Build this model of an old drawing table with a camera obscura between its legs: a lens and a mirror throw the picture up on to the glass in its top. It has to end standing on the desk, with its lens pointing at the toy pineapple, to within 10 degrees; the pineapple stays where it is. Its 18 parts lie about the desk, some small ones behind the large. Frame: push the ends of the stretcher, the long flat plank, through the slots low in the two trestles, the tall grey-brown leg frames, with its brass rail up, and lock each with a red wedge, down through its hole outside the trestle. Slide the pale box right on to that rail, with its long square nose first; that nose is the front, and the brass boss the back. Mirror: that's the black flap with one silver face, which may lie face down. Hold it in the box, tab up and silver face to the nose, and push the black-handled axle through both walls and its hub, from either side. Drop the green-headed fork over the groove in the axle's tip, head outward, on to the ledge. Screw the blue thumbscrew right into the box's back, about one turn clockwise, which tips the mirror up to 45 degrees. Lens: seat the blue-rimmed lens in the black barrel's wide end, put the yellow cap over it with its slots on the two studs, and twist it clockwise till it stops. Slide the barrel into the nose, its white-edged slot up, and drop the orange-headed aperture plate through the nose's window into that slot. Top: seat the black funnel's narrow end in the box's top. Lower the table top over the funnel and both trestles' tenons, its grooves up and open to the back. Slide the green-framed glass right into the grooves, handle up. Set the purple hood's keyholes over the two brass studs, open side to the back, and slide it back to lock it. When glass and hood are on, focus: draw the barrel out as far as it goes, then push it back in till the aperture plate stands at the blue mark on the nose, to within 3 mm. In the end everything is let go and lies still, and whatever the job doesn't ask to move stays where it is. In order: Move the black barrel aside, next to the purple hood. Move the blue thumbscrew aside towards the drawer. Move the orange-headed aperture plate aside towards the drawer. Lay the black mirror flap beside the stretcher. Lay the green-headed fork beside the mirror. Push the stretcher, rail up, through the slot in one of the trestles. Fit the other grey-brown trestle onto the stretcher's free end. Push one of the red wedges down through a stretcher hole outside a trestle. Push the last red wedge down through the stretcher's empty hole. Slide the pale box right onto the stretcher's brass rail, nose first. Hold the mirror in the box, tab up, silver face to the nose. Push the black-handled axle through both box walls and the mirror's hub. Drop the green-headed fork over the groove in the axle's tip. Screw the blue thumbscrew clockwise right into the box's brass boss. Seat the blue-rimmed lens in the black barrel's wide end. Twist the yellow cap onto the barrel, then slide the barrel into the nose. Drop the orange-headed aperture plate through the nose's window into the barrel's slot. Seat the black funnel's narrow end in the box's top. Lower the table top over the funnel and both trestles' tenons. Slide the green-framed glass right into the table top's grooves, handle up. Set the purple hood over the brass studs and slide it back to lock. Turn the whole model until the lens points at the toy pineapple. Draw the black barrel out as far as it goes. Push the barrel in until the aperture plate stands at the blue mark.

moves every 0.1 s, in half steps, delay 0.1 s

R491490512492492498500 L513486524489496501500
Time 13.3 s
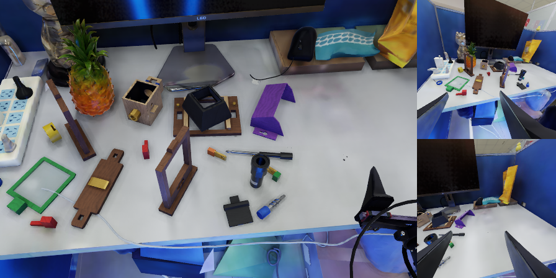C553 R577609315505507600599509494088 L437610277516507598598489485088

R483480527483486494500 L523474547479494503500
R478464531484482492500 L525454558483490504500
R473462534485478492500 L522454561483486504500
R473468534484478492500 L525462564479486503500
R474476529485480492500 L523472555481488501500
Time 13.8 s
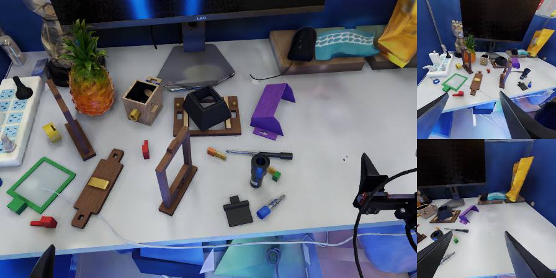C553 R572605322493524597600505506088 L444604290511527596599491491088

R476482529484480492500 L525486556479488503500
R475490533480478491500 L528494561472488503500
R476492529482480491500 L524496553477490502500
R474496529482480491500 L524498552475490502500
R475496533478478490500 L529500557472490505500
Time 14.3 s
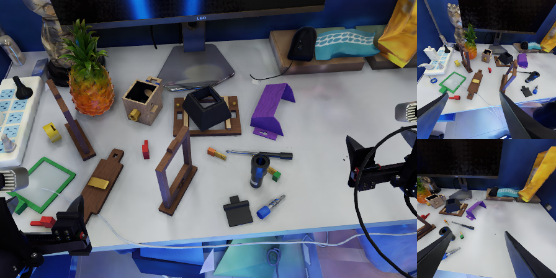C553 R567603329481539590598501521088 L450603304503546589600493500088

R478496529481480493500 L526500550474490504500
R478498523483480494500 L522504543476490504500
R478498521483482494500 L519502540479490503500
R481498520485484494500 L517500537481492503500
R484498514489486495500 L513500528483494504500
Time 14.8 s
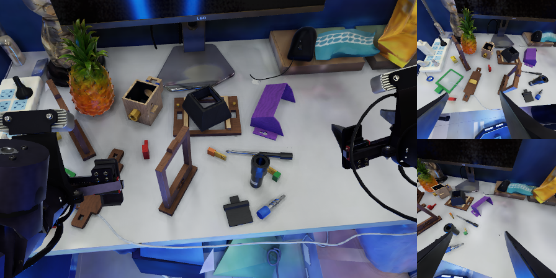C553 R562602336471553580594500534088 L457603316496561579600497507088

R485500509493490496500 L510500517487496503500
R485498511491490496500 L505502505494496500500
R486496513491490496500
R488496514491488496500
R487498511491488496500
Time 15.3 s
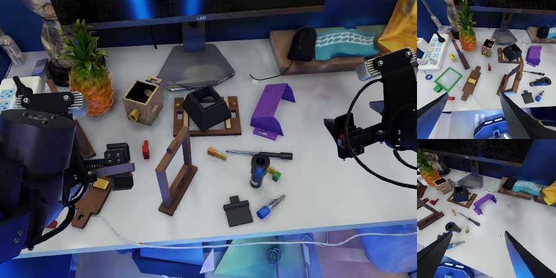C553 R560603339468560573592500540088 L458603318494566575600498509088

R487498509492490498500
R487498509492490498500
R488498507492490498500
R491496504496494499500
R494498500
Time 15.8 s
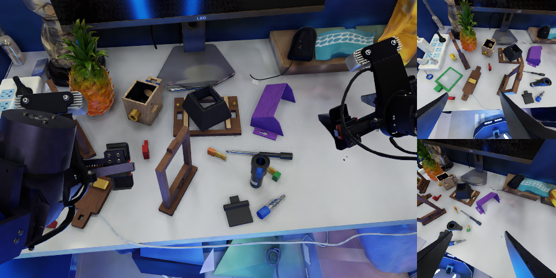C553 R558603342465565567589501545088 L458603318494566575600499510088

R496496499
R498496500
R498496500
R498496500
R498496500
R498496500
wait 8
R481524493502494500471
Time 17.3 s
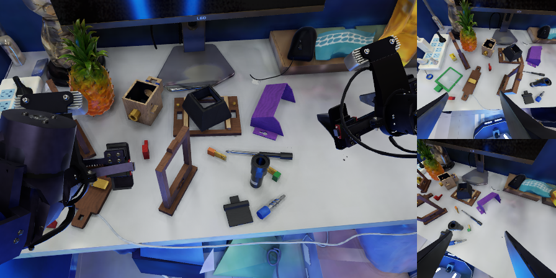C553 R558602341465565567589501546088 L458603318494566575600499510088

R464548487503490503471
R456560485505488503483
R457554489507488504488
R455552491509488504490
R455554491507488504494
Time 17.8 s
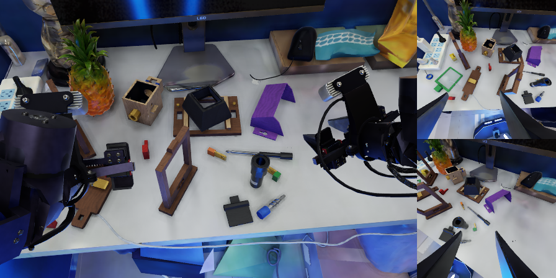C553 R548615337456562565583501555051 L458603318494566575600499510088

R455556489507488504500
R457556489507488504500
R461552492507490504500
R474532497505494503500
R480524499505496503500
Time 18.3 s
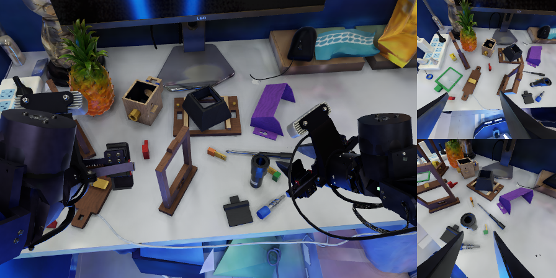C553 R538628334448559562577501564050 L458603318494566575600499510088

R482524498505496503500
R481530493501496502500
R484522496501496502500
R488518497
R490516498501498502500
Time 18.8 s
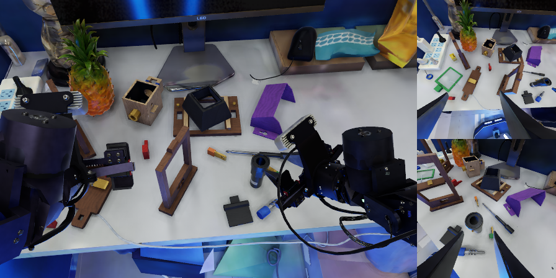C553 R534633333445557561574501567050 L458603318494566575600499510088

R491516496
R491514496501498502500
R493514496
R492514498
R496510499
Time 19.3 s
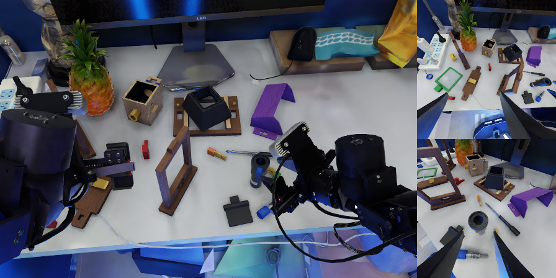C553 R531636332443556560572501569050 L458603318494566575600499510088

R500506500
R504504501
R504504501
R504504501
R504506499
R504504499
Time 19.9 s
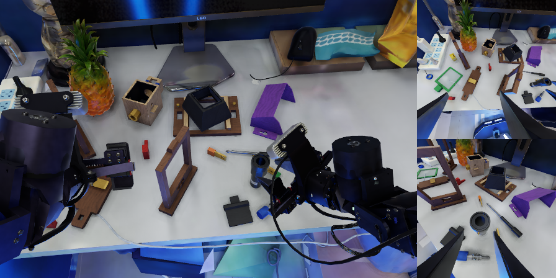C553 R531636332443556560573501569050 L458603318494566575600499510088

hold
hold
hold
R494508509
R488514515
R485514517
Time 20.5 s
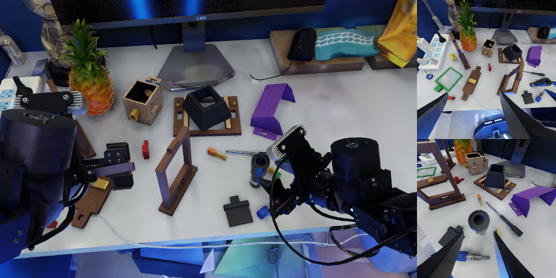C553 R531638333444557560573501568050 L458603318494566575600499510088

R487506517
R488506514
R492502508
R492502508
R491502510
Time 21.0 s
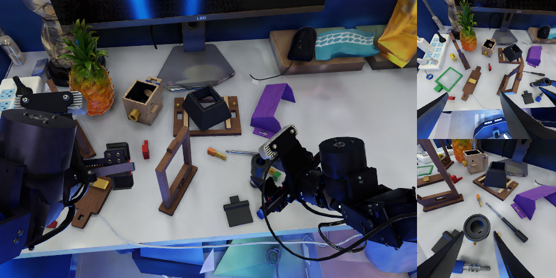C553 R529640335443557560573501568050 L458603318494566575600499510088

R489504512
R491502510
R494500507502498500460
R497498503502498500460
R498498501502498500464
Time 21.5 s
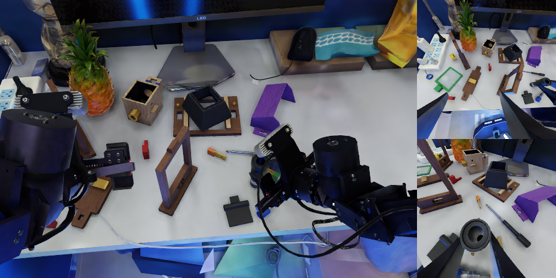C553 R527642337443557560573501568031 L458603318494566575600499510088

R498496501502498500470
R498496501500498500470
R498498500500498500470
hold
hold
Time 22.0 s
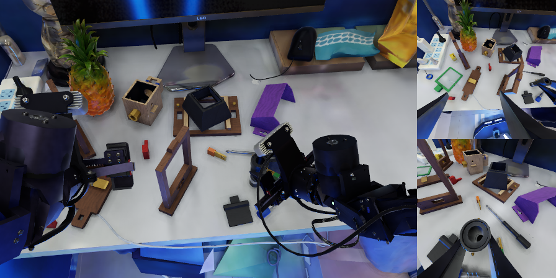C553 R527641337443556560573501568031 L458603318494566575600499510088

hold
hold
R503476505500498498490
R506452510499498496490
R516450533495488486490
R527468546489478479490
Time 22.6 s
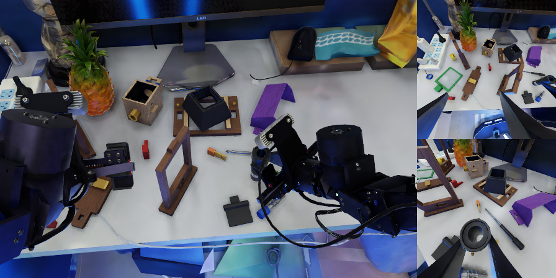C553 R528633340443557559571499571031 L458603318494566575600499510088

R525492531488480481490
R529500526487476484490
R536496536487472486490
R540492539490474489490
R542498529491472494490
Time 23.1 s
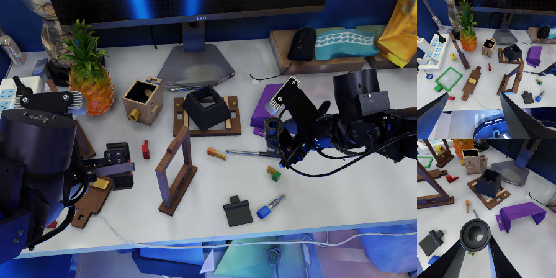C553 R538630353442569543556496583031 L458603318494566575600499510088

R548504529490470498490
R557500535490470499490
R559506529492472506490
R559510521495474511490
R561512520497476514490
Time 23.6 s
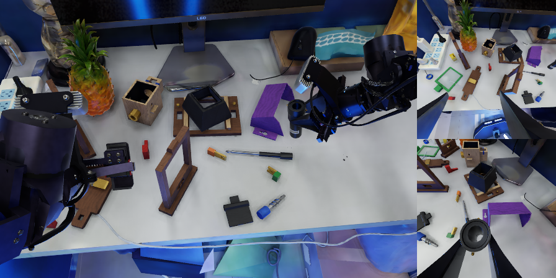C553 R551631362435570530541500591031 L458603318494566575600499510088

R537504509497482512490
R536506505500486515490
R539510508504488517490
R548514512503490519490
R543510509502492517490
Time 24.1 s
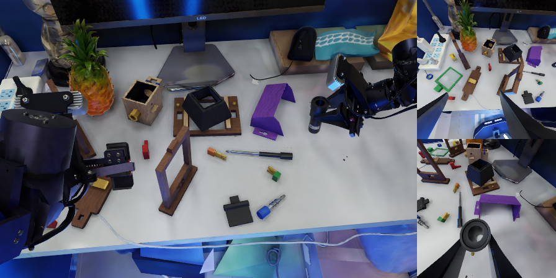C553 R565634367426562525532501595031 L458603318494566575600499510088

R516502500501492513490
R507506498499494510490
R507512498499498510490
R507516498499498510490
R509514498500500508490
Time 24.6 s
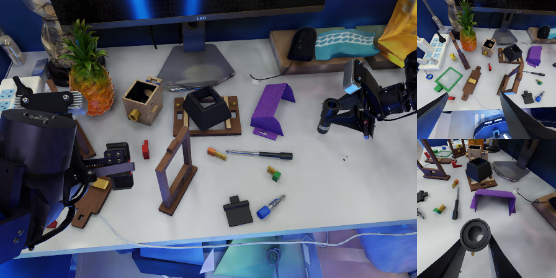C553 R568637368423559524529500596031 L458603318494566575600499510088

R504510499500498508490
R502506500500498508490
R499508498498500508490
R497508495499500506490
R495508497499500506490
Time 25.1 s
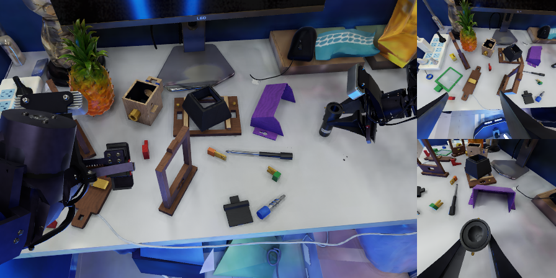C553 R570640368422558524529499596031 L458603318494566575600499510088

R495506497497500505490
R495502495496500507490
R495498495497500505490
R495496495497500505490
R495496495497500505490
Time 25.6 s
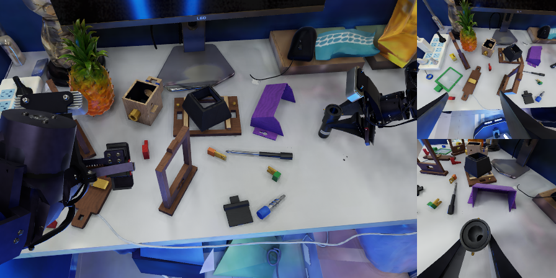C553 R570641368422557524529499596031 L458603318494566575600499510088

R495496495497500505490
R495496497
hold
hold
hold
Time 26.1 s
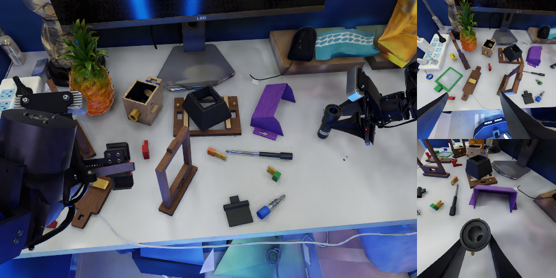C553 R569641368420556523529501596031 L458603318494566575600499510088

hold
R500500500500500500516
R500500500500500500516
R500500500500500500514
hold
hold
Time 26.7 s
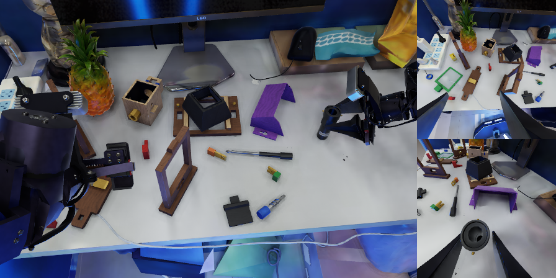C553 R569641368420555523528501596046 L458603318494566575600499510088

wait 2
R525482492
R550460484499498498500
R537438474498486491492
R506430467496474483492
R463440449495464478492
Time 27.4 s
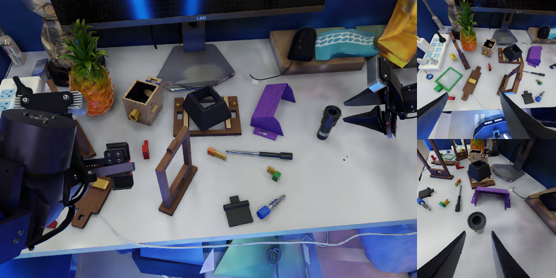C553 R574629365422560517520499598038 L458603318494566575600499510088

R446450435494460476500
R445466432495464478500
R448478437499468479500
R451490440501472482500
R453498441501474482500
